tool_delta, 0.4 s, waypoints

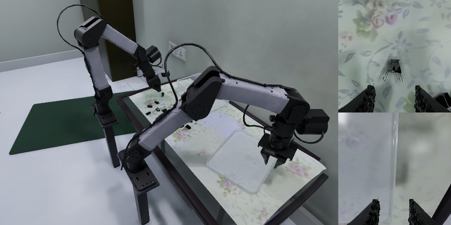R 349 548 454, 7 100 0, 76 -5 -64, 28. L -58 573 1006, 42 90 10, 22 0 -97, 38. Camera 631, 0 59 80, 100 0 0

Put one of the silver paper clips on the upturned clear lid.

R516331465498506465501 L500500500500500500501
